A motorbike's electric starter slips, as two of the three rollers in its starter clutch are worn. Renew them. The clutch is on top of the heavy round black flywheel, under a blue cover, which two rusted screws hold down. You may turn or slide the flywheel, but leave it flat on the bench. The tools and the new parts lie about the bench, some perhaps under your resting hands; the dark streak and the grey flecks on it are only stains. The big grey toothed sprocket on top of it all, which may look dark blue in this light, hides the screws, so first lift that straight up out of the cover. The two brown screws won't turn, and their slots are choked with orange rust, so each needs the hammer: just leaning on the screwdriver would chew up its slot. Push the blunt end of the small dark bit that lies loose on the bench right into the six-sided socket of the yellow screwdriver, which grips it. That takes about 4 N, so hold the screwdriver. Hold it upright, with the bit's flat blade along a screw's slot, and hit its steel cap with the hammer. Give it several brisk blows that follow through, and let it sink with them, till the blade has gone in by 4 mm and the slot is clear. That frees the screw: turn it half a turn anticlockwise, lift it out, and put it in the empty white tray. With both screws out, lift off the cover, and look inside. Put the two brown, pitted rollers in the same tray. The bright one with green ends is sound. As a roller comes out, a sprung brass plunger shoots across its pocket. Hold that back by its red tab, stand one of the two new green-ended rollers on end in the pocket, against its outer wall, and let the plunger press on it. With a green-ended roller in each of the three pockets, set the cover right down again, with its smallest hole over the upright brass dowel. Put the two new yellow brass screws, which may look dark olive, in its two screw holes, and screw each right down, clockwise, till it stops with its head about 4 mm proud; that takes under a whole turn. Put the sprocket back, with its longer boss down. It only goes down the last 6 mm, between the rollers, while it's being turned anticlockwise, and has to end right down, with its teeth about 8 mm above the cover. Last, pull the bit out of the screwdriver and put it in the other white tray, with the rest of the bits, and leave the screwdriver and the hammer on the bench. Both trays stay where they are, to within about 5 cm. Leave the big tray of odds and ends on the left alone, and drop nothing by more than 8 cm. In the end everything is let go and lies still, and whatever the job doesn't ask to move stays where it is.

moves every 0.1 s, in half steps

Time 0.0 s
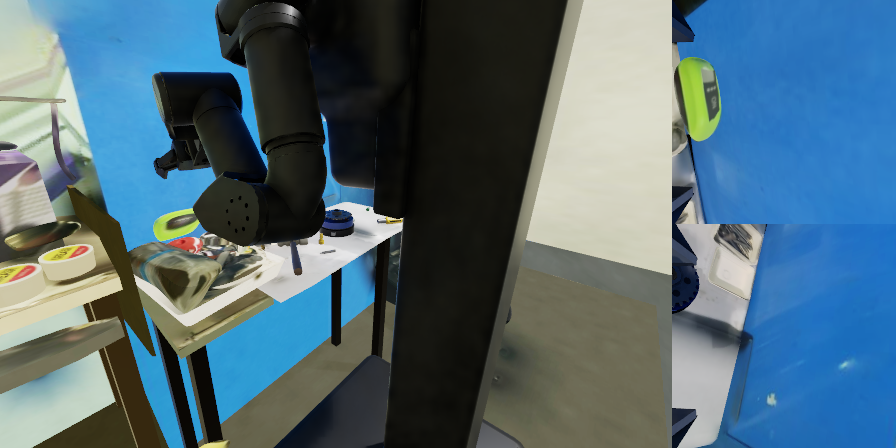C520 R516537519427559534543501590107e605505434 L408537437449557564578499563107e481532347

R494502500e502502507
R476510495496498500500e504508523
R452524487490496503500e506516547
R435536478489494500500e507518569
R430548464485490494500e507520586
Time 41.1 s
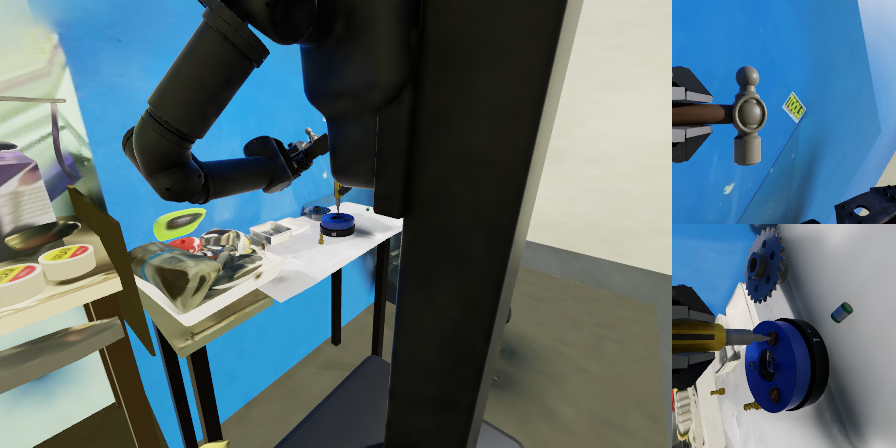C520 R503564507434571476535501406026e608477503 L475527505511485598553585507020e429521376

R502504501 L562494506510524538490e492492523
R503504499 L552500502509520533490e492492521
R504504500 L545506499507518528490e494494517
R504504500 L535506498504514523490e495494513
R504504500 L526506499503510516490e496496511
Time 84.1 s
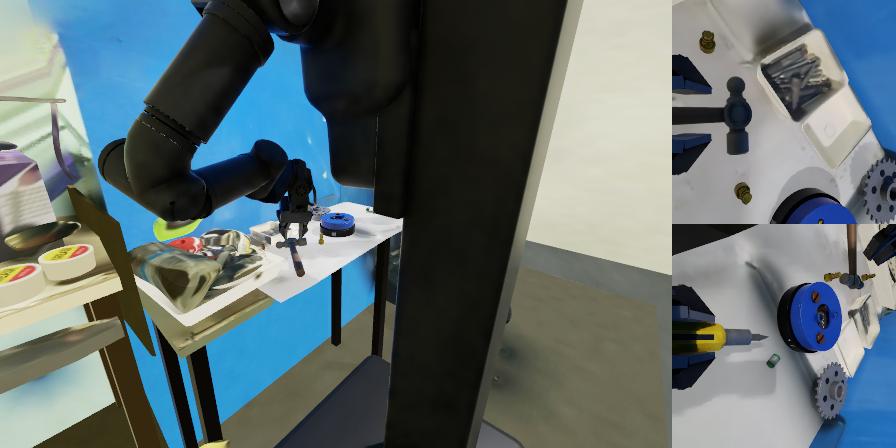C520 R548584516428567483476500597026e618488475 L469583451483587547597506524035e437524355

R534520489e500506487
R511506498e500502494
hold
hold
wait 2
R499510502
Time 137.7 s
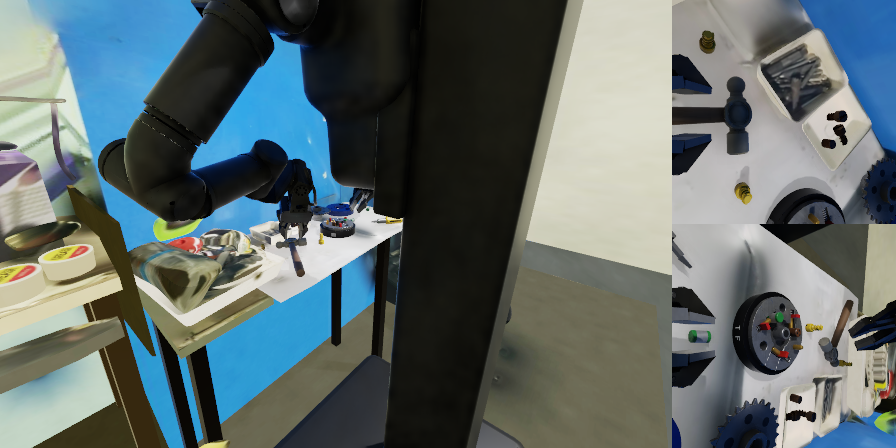C520 R517585522454559433417499556023e563492525 L469583451483587547597506524035e437524355

R506502502494506500500
R503502503
hold
R496500499
R494498500
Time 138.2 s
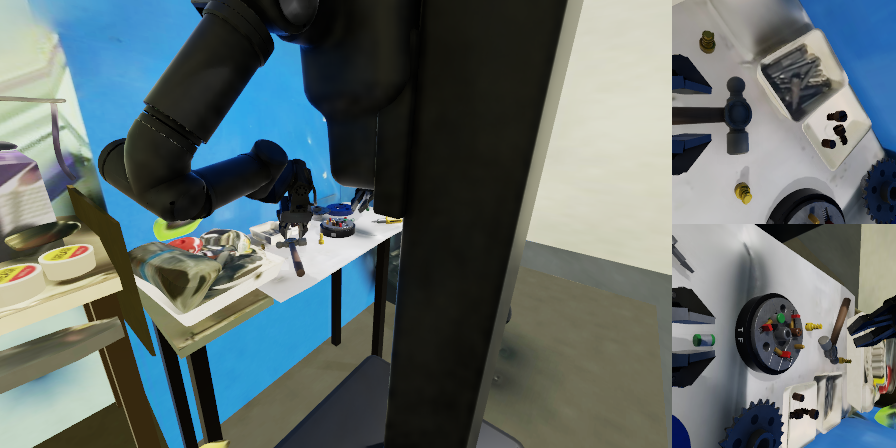C520 R519586523453557433418500558023e564494524 L469583451483587547597506524035e437524355

R494498500
R496498500
R496498500
R496498500
R496500500
R496500500
R494498498
R494498498
R496498500
hold
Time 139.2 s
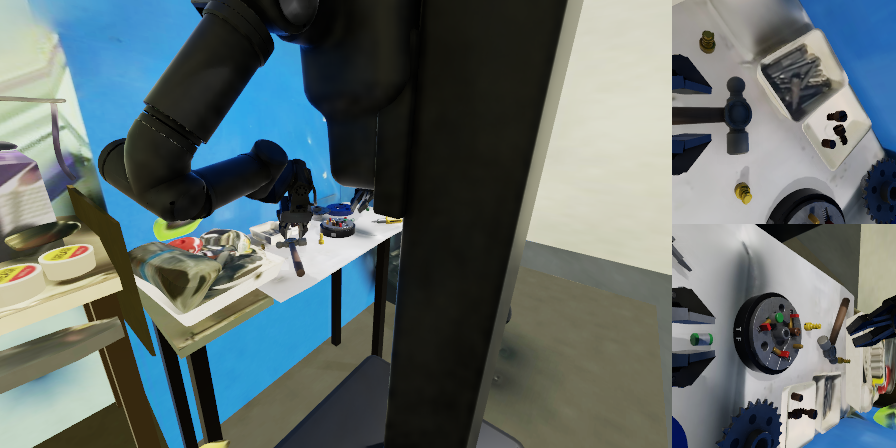C520 R518585522453557433418500558023e563494524 L469583451483587547597506524035e437524355

hold
R492514497e493512495
R483544483500502500500e479540482
R481552472e477548477
R491532478e490524488
R498508495
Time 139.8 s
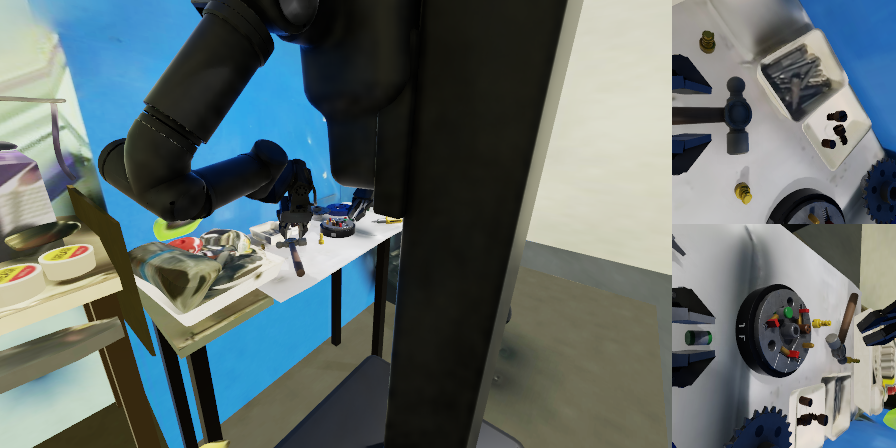C520 R516593519452557433419500558023e560502520 L469583451483587547597506524035e437524355

hold
hold
hold
R500500500500502500476
R500500500500502500476
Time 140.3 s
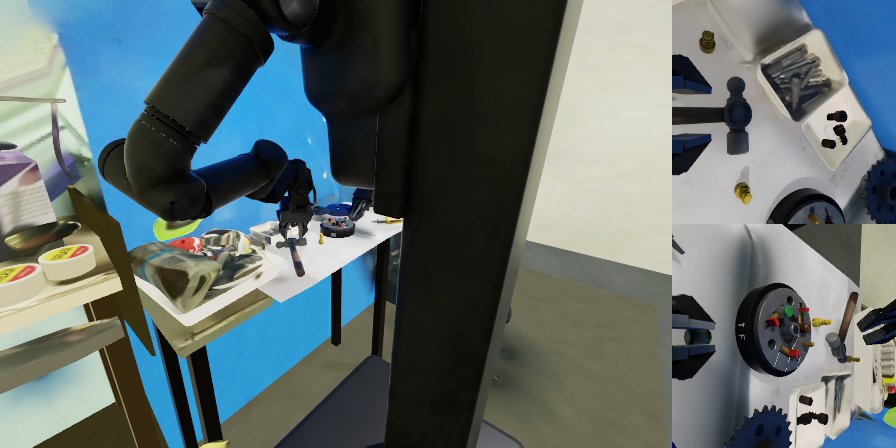C520 R515593519452557434419500559013e560501521 L469583451483587547597506524035e437524355

R500500500500500500486
R500500500500500500487
R500500500500500500487
hold
R502492501515490501490
R503486503529482502490
R504478512533478502490
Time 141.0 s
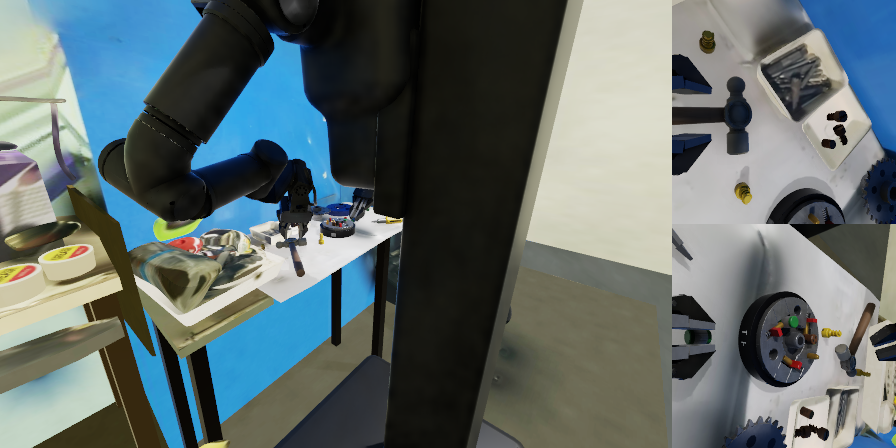C520 R517592519457566438414492551013e560492525 L469583451483587547597506524035e437524355

R499474515532478505490
R493476512531480507490
R497482509530480505490
R495486507530480505490
R492490504531480507490
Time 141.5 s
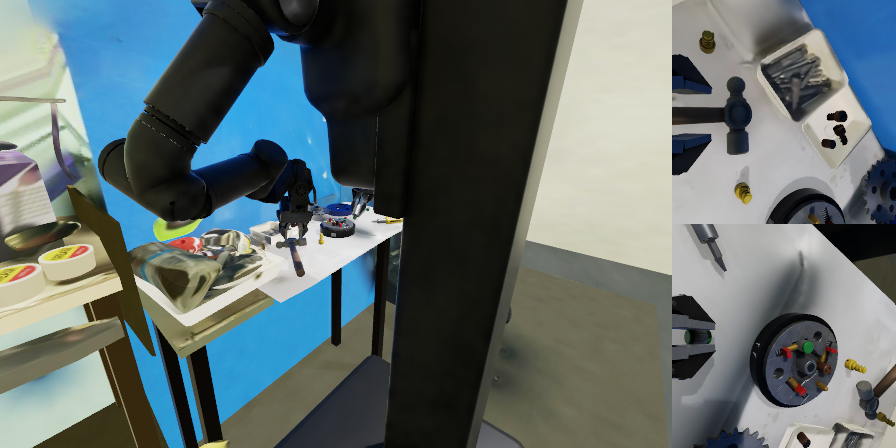C520 R518590521467581452406478528013e566475530 L469583451483587547597506524035e437524355

R493492502531480507490
R496492500530480505490
R496492499530480505490
R496496499530480505490
R499498497530480505490
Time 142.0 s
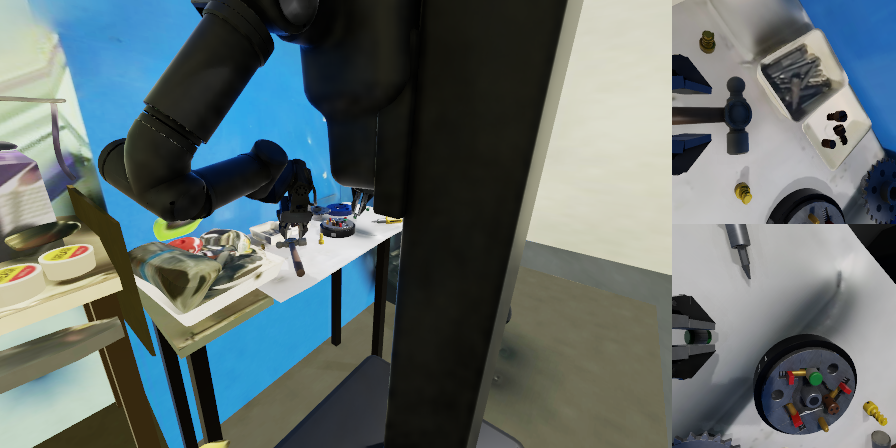C520 R519590523472592473404471501013e576468528 L469583451483587547597506524035e437524355

R499498497530478505490
R500498496530478505490
R500498496530480505490
R502500494528480504490
R504502495528480504490
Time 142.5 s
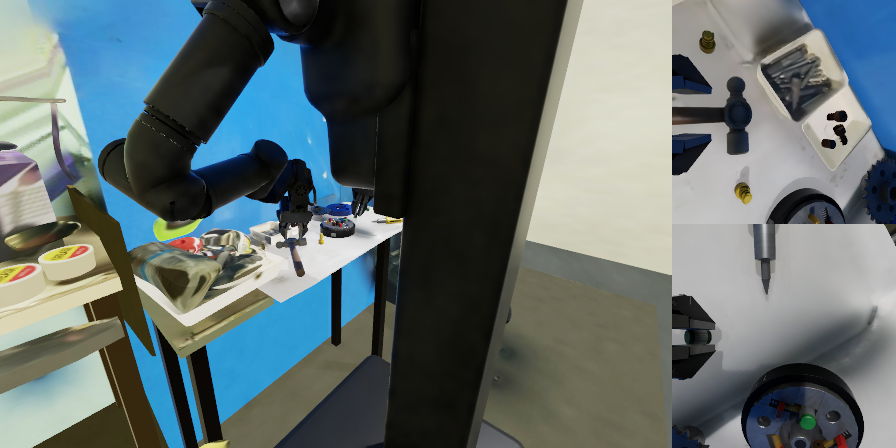C520 R519590523472596495408471473013e584467525 L469583451483587547597506524035e437524355

R503502497531480503490
R507502494529480502490
R507504492529478502490
R509506493529480502490
R508506490529480502490
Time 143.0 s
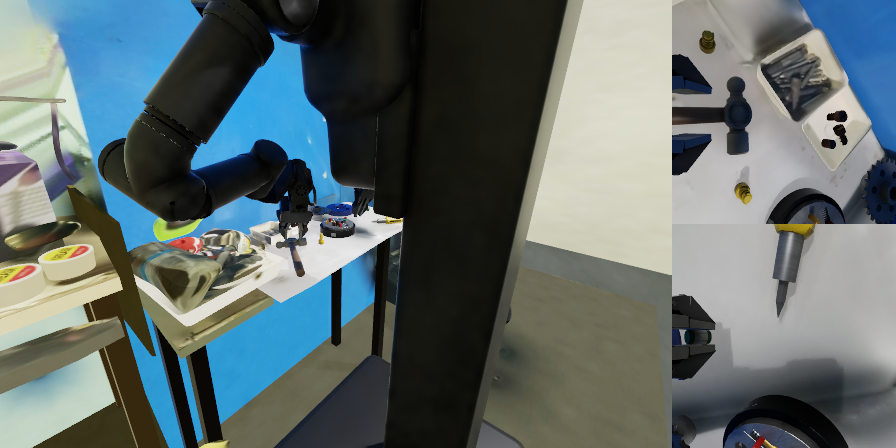C520 R520590525467593519416481449013e586469524 L469583451483587547597506524035e437524355

R508506490529478502490
R508506490529478502490
R510508491528478500490
R510508491528478500490
R510508495529478502490
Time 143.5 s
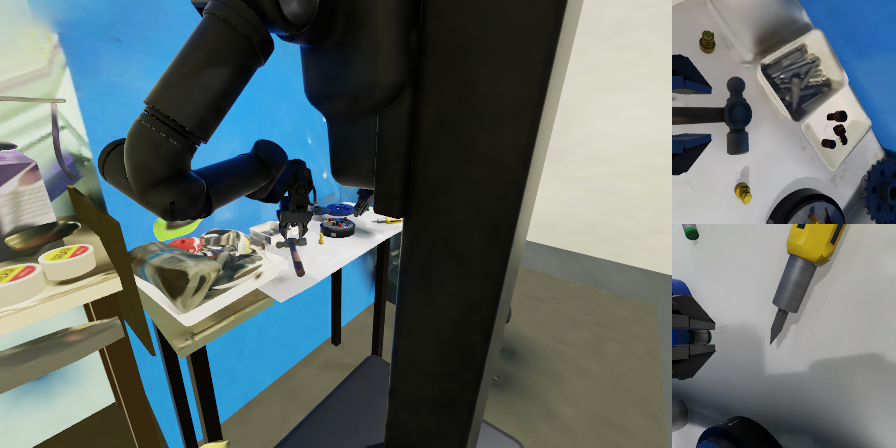C520 R520590525459583537429497430013e582472525 L469583451483587547597506524035e437524355

R511508493517488500490
R510510491
R501504496
hold
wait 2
R498504499
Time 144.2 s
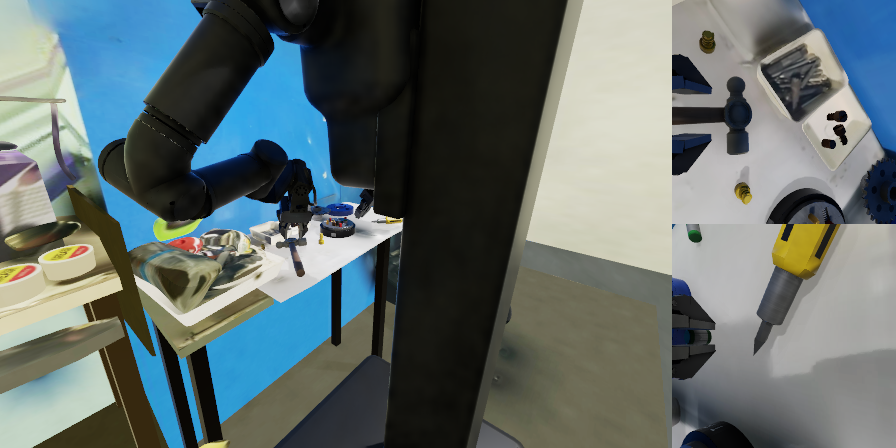C520 R522592524458582540431501427013e580474526 L469583451483587547597506524035e437524355

R498506499
R498508499
R500510500
R501510498
R501510498
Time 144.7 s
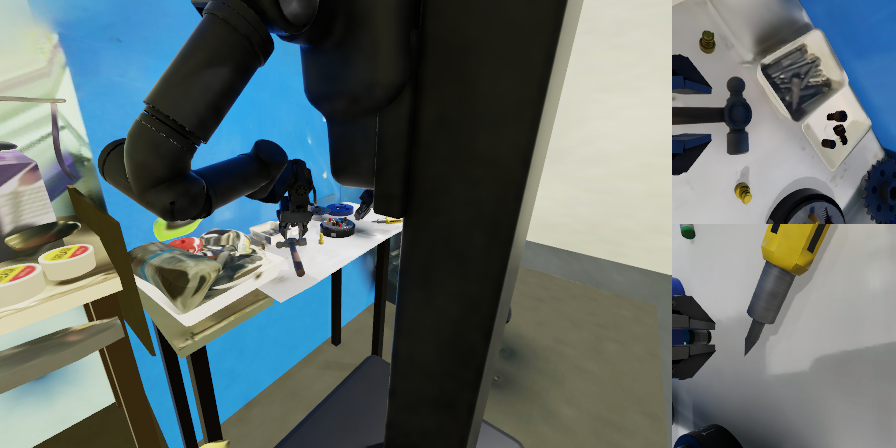C520 R522594524458582540431500427013e578475526 L469583451483587547597506524035e437524355

R499506497
R500500500
R500500500500500500490
R500498500
hold
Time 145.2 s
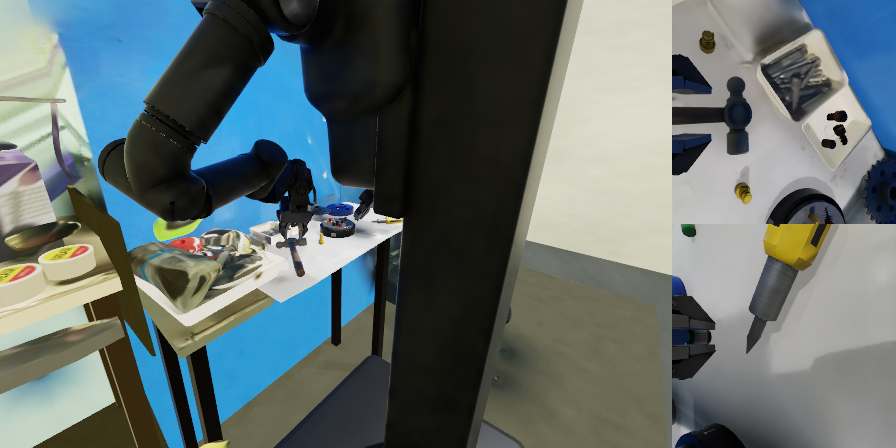C520 R521594524458581540431500427013e578476526 L469583451483587547597506524035e437524355

R501500498500500500514
R503500499500500500511
R503500499500500500509
hold
hold
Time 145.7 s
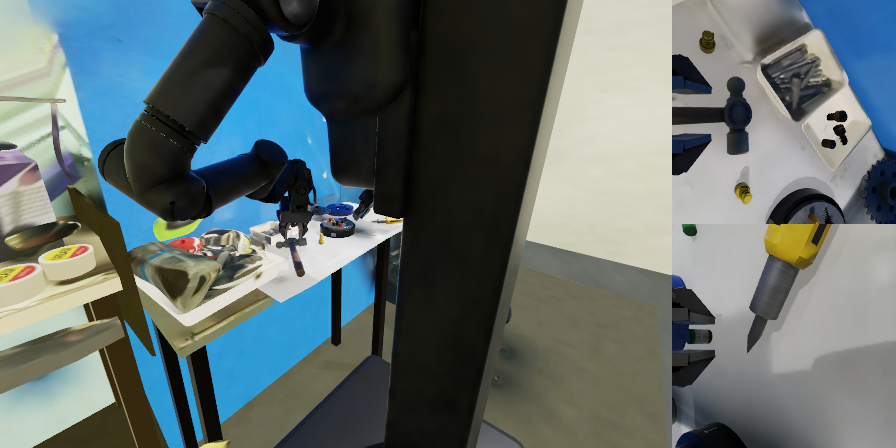C520 R521593524457581540431500427023e578475526 L469583451483587547597506524035e437524355

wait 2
R499502502489500490500
R497502503480500480500
R488494510490500488500
R488492510490500488500
R494500504480500480500
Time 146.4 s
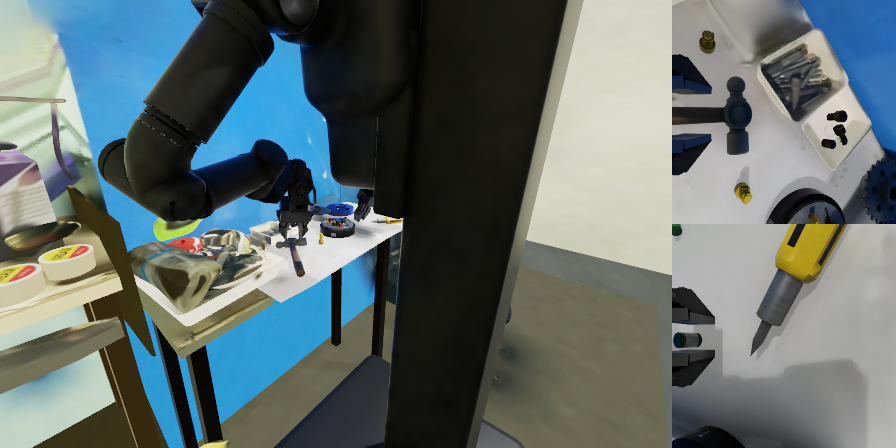C520 R522595524471592528431500428023e578471527 L469583451483587547597506524035e437524355

R483492511489500490500
R480492514489498490500
R492500505482500480500
R482494515490498488500
R483494511490498488500
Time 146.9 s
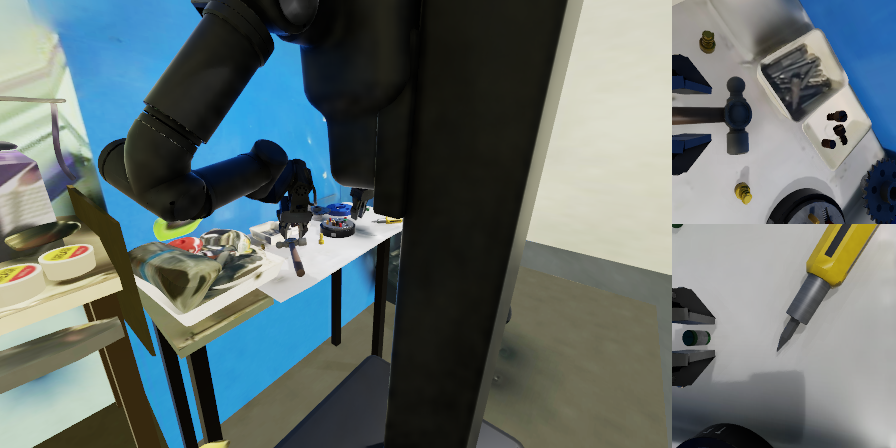C520 R520594525484598515431500428023e571467530 L469583451483587547597506524035e437524355

R493500506482500480500
R485496512489498490500
R484496513490498488500
R493500506480500480500
R483496513490498488500
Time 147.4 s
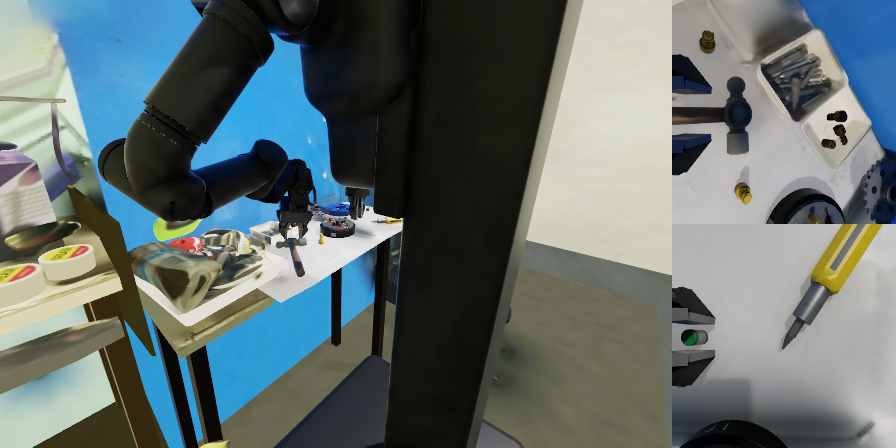C520 R519594526499600500431500428023e560465533 L469583451483587547597506524035e437524355

R490498511
hold
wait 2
R496498500
R492498504
R494498504500500500477
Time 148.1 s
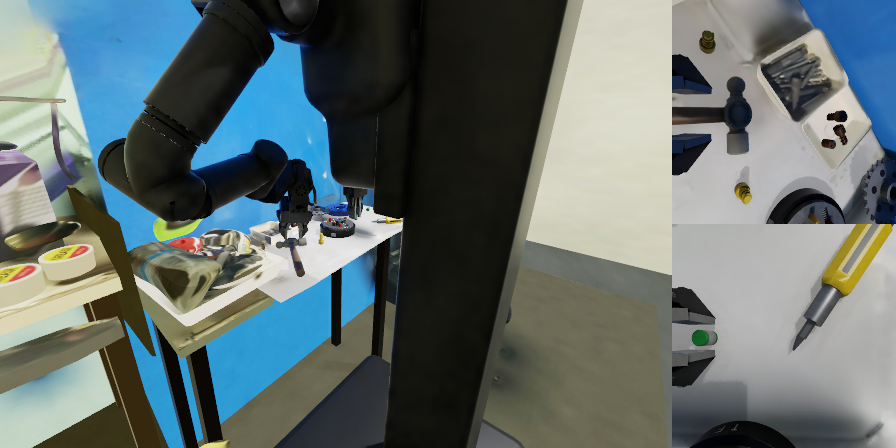C520 R518594527501600500431501427018e558465533 L469583451483587547597506524035e437524355

R496498500499500502477
R498500499499500502486
R500500500500500500487
R499500502500500500487
R499474502
R500450500
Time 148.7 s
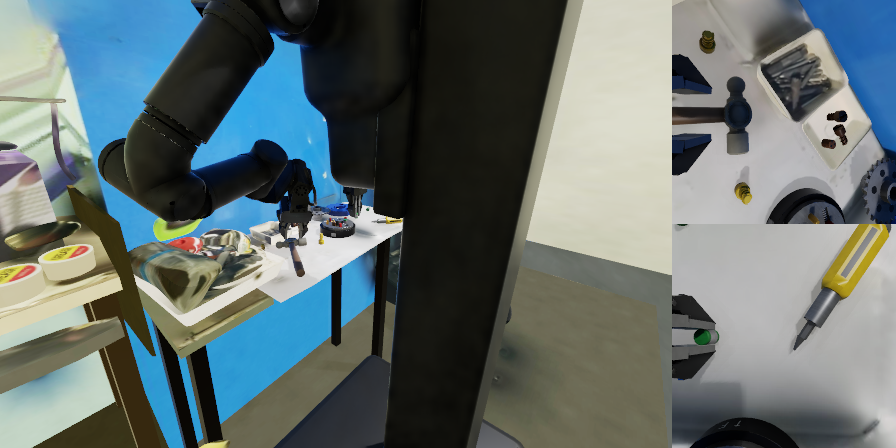C520 R518591527501600500432500427014e559464533 L469583451483587547597506524035e437524355

R497438501
R496436500
R495460502
R495486502
hold
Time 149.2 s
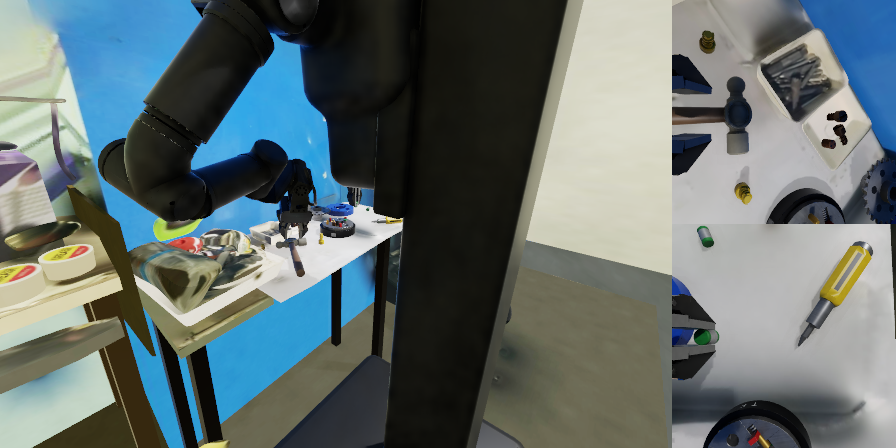C520 R518581527500600500431500427014e564459532 L469583451483587547597506524035e437524355

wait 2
R487500489500486500490e482498504
R454496457500448500490e436496511
R420494417500406500490e387496512
R407494389500388500490e362500505
R421500384498396499490e368506494
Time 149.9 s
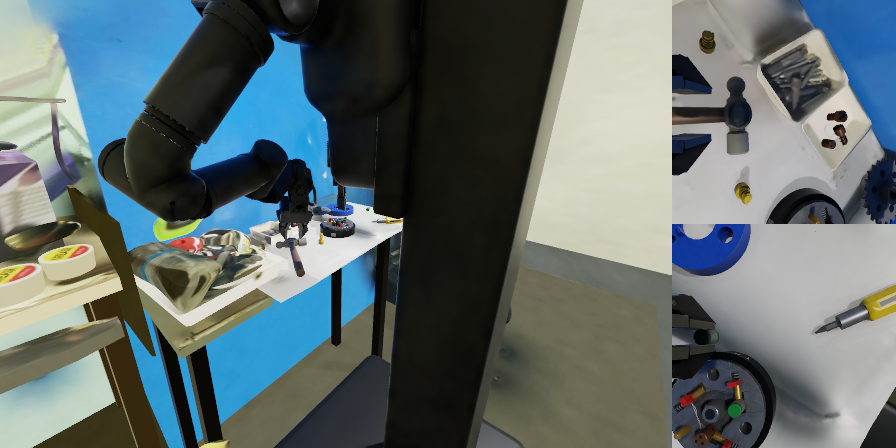C520 R505581514500600502482502402014e547458533 L469583451483587547597506524035e437524355

R451502414496430500490e410508490
R481502459497470501490e462504494
R495500490500494500490
hold
hold
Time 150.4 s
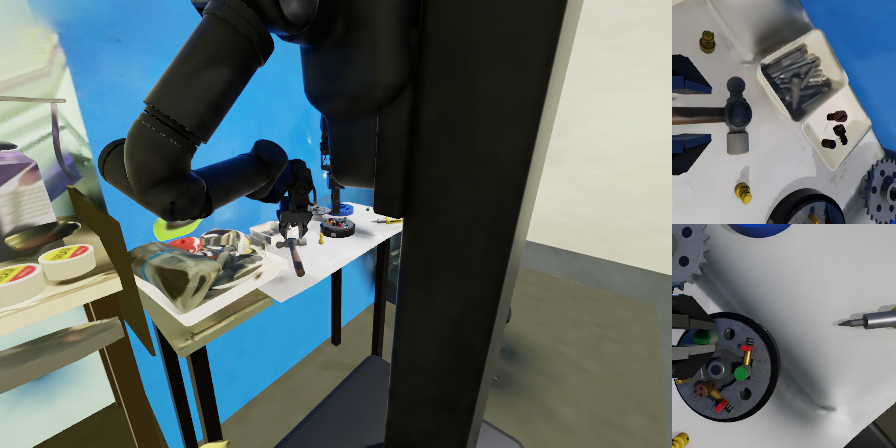C520 R499581503500600500512500401014e536459532 L469583451483587547597506524035e437524355

hold
hold
R499510502e496506499
R503528503e492518499
R506534502e492522499
R507522498e496514499
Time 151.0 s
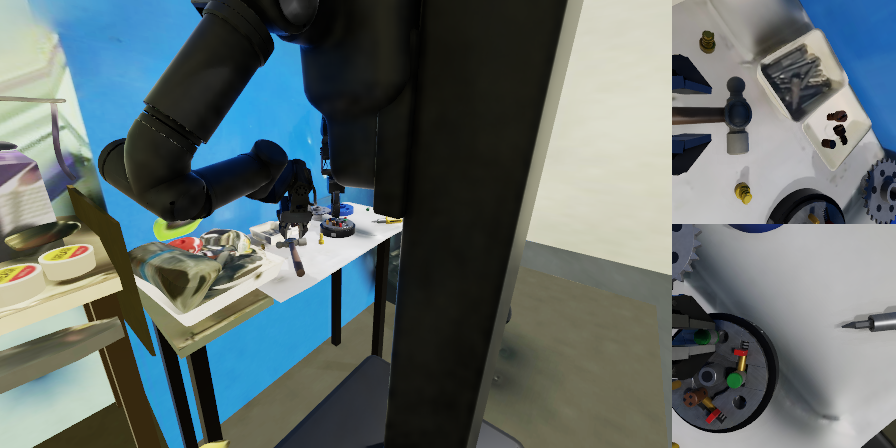C520 R499585504500600500512501401014e535461532 L469583451483587547597506524035e437524355

R503506499
hold
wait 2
R497500497500504500490
R493500495500510500490
R491502495500512500490
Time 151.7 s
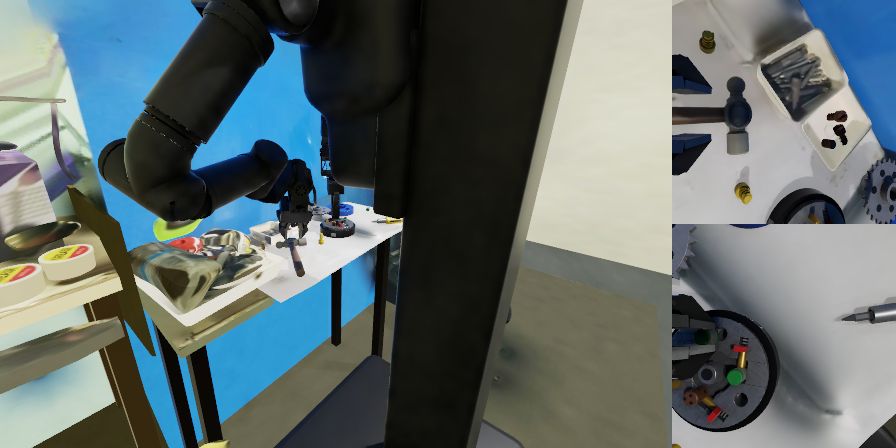C520 R499585504500600500507500400014e534462532 L469583451483587547597506524035e437524355

R492502493500510500490
R492502493499510502490
R492502493499510502490
R492500493500510500490
R492500493500510500490
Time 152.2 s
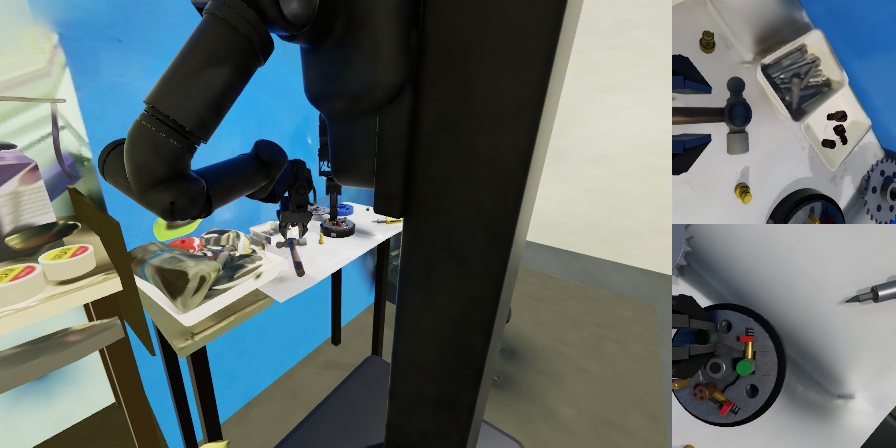C520 R498586502500600500498500400014e534464532 L469583451483587547597506524035e437524355

R491500490499510502490
R491500490499510502490
R494500493498508499490
R497500497
hold
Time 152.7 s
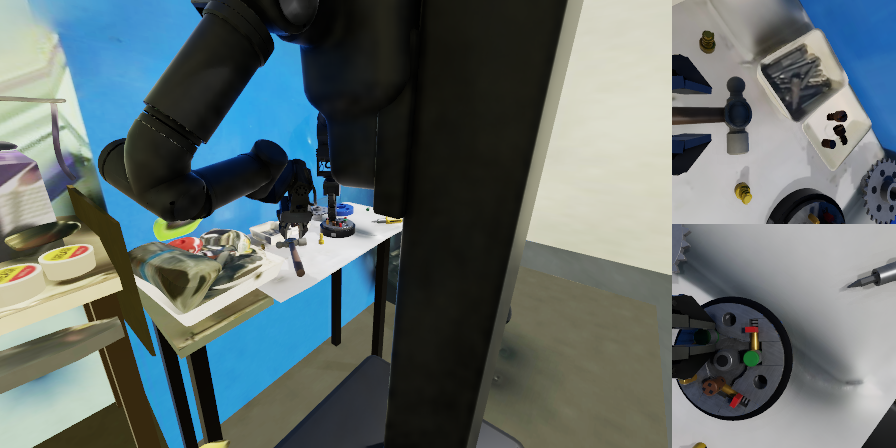C520 R497586501501600500492500400014e534465532 L469583451483587547597506524035e437524355

hold
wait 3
R497500497
R495502496
R497506497
R500508500
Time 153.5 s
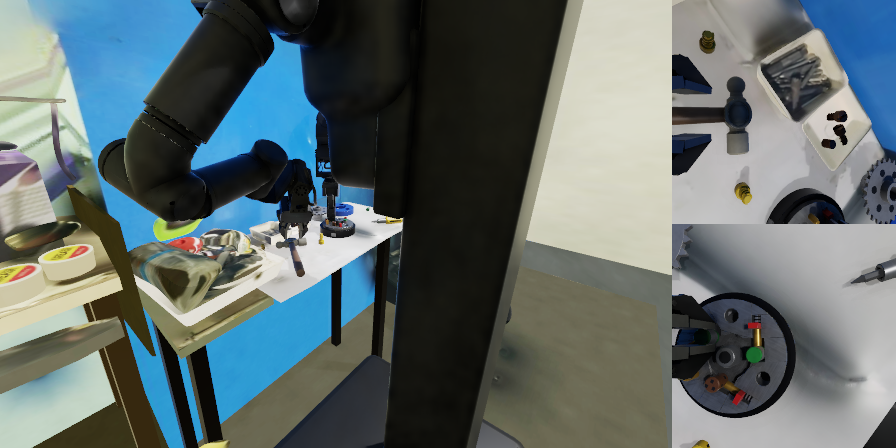C520 R496586500500600500492500400014e533465532 L469583451483587547597506524035e437524355

R500506500
R500504504
R500506506
R500504504
hold
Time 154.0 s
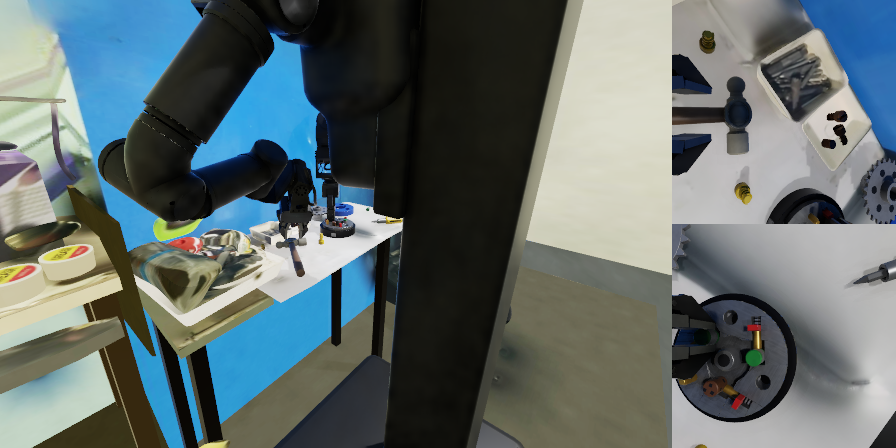C520 R496587501500600500492500400014e533466532 L469583451483587547597506524035e437524355

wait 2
R503500503502516501490
R503500503502532501490
R503500503500538500490
R501500503498540499490
R500500504499540502490
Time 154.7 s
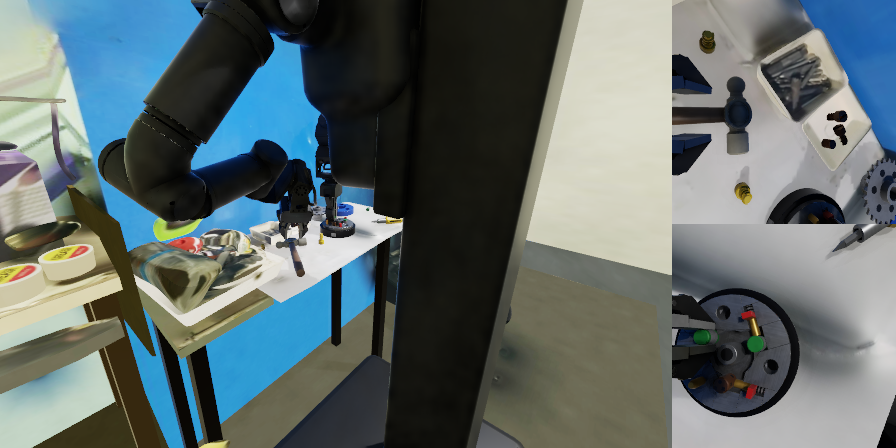C520 R496587501500600500464500407014e538468532 L469583451483587547597506524035e437524355

R502500507499540502490
R503500503500522500514
R500500500500506500506
hold
hold
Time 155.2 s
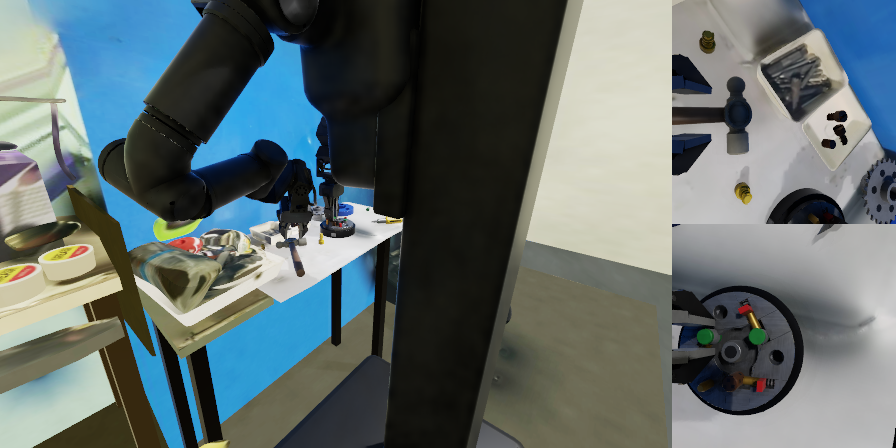C520 R496587502500600500451500413019e542469533 L469583451483587547597506524035e437524355

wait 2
R502488501
R502476501
R499462502
R497454503
R497470503
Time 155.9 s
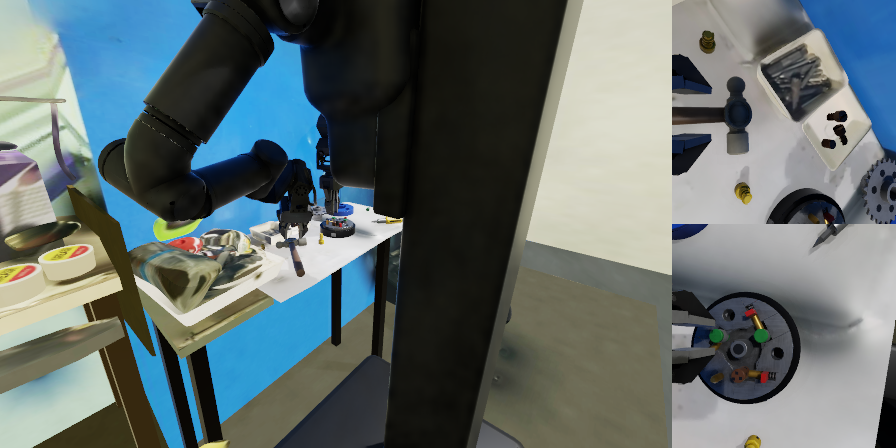C520 R496580501500600499451500413019e545465533 L469583451483587547597506524035e437524355

R497488503
hold
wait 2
R500498500e500500500
R494498487496506500500e498500499
R485496471489512502500e494498500
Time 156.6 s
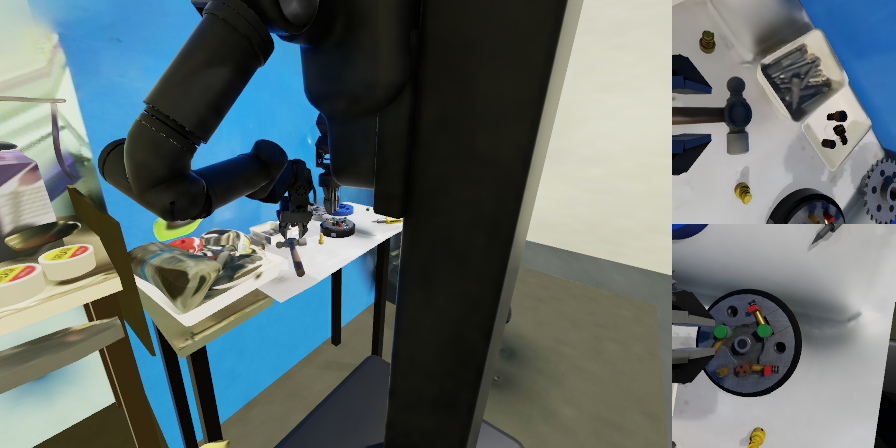C520 R495579500500600497448497414019e545465533 L469583451483587547597506524035e437524355

R477494459483516505500e490498498
R472490449481522506500e487498500
R468488443479526505500e485498499
R462486441477530504500e482498498
R457486442477536504500e479498499
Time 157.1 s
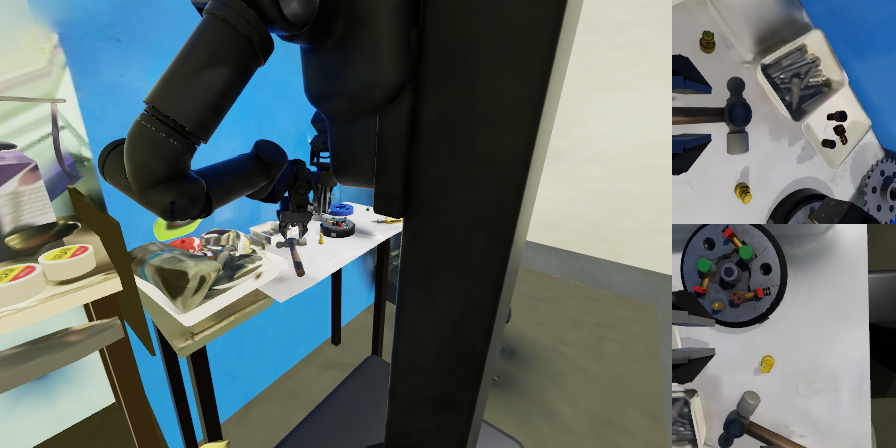C520 R486576486492597478429479433019e542464533 L469583451483587547597506524035e437524355

R455486447477538504500e477496498
R458488453478540502500e477496498
R460490464481544499500e475496497
R465496472484546496500e476496495
R472502483489546496500e476496495
